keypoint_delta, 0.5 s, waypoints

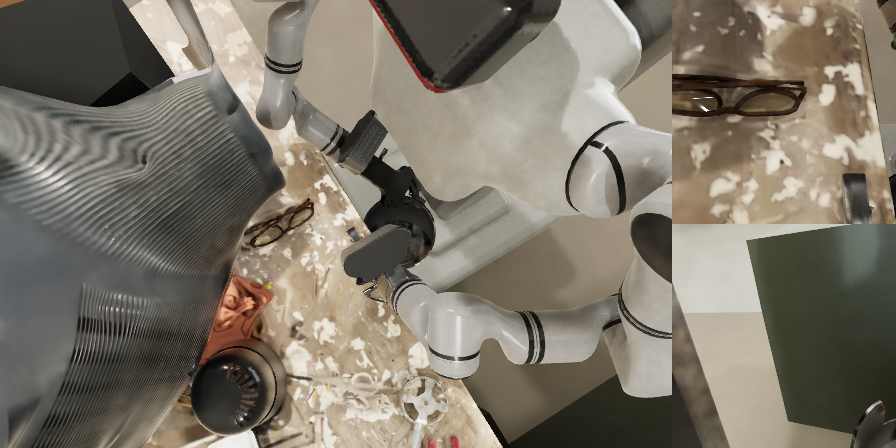R 160 875 208, 79 44 -43, -53 14 -83, 3. L 55 826 98, -24 88 41, 86 0 51, 15. Camera 849, 0 98 19, 100 0 0

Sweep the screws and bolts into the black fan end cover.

R500500500497501497502500504 L519500511487501492514501508
